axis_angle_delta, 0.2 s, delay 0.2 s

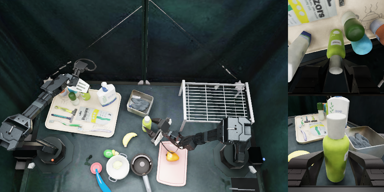R 138 -23 80, 53 82 -21, 84 -54 0, 45. L 314 331 134, 34 -15 -93, 39 92 -1, 26. Camera -297 3 1304, 44 0 -90, 3 -100 1

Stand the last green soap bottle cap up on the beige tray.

right position: 0.0 0.0 0.1; rotation: 0.25 0.08 0.96 0.3; gripper: 5.5
left position: 0.0 0.0 0.0; gripper: 5.5
